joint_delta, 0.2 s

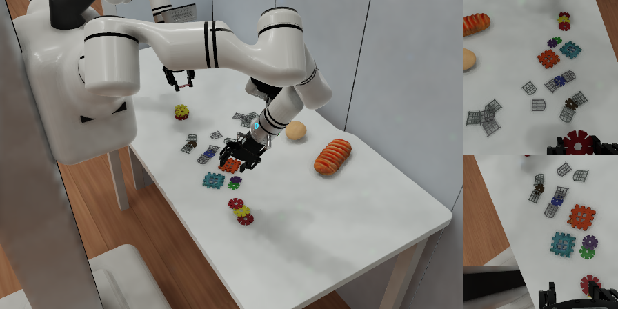R joints 71 65 -4 72 -25 52 -58, 267 -153 131, -25 43 -87, 80 -41 -43, 48. L joints -40 -60 142 78 59 56 -99, 315 207 143, 0 -47 -88, -100 -2 0, 39. Camera -185 -890 909, 39 65 -65, 86 -52 0

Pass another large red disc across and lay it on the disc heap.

R595523403622391332586501 L425484586511610466380489
